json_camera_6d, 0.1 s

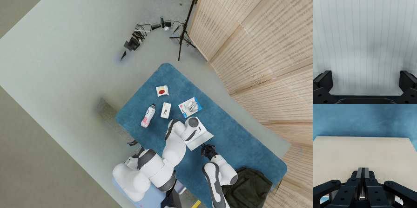R 361 319 1222, -31 -41 86, -84 54 -4, 2. L 276 189 1363, 9 21 97, -84 54 -4, 85. Camera 1385, -1 -9 -100
{"right": {"position": [0.361, 0.319, 1.222], "rotation": [0.448, 0.730, 0.516, -0.838, 0.545, -0.044], "gripper": 0.002}, "left": {"position": [0.276, 0.189, 1.363], "rotation": [0.537, 0.813, -0.222, -0.838, 0.544, -0.036], "gripper": 0.085}}

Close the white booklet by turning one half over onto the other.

{"right": {"position": [0.345, 0.292, 1.223], "rotation": [0.448, 0.730, 0.516, -0.837, 0.545, -0.044], "gripper": 0.000}, "left": {"position": [0.275, 0.192, 1.365], "rotation": [0.537, 0.813, -0.223, -0.839, 0.543, -0.041], "gripper": 0.085}}
